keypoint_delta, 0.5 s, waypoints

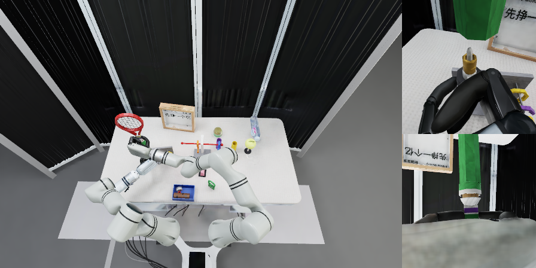R -305 882 588, -14 39 91, -99 2 -16, 19, tips -14 99 104, -32 119 134, -29 87 77, -41 86 60, -60 81 54. L -308 1100 615, -14 41 90, 98 -5 18, 33, tips 17 93 113, 42 120 139, 36 84 80, 49 85 63, 64 81 53. Camera 1255, 0 83 56, 100 1 0

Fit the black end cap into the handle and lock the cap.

R498499498479498499517498505t500500500i500500500 L501486501474501495538497507t500500500l500500500
